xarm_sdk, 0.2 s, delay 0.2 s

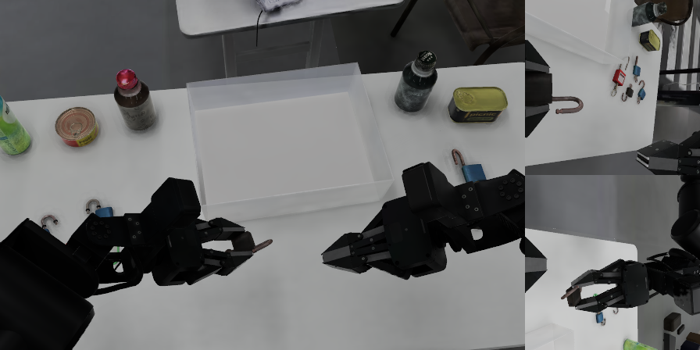R 351 -61 259, 2 83 -56, 100 -3 1, 0. L 408 62 189, 16 -81 -57, -98 -21 1, 31. Camera 142 55 870, 48 -5 -88, -11 -99 0
right.set_servo_cartesian([350.9, -61.2, 259.5, 179.4, -55.9, 89.0])
right.set_gripper_position(0)
left.set_servo_cartesian([407.8, 62.2, 188.6, 179.2, -55.4, -77.5])
left.set_gripper_position(247)

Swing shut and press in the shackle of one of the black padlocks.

right.set_servo_cartesian([350.9, -61.2, 259.4, 179.5, -55.9, 89.0])
left.set_servo_cartesian([387.7, 15.6, 234.3, 180.6, -63.9, -92.3])
left.set_gripper_position(146)
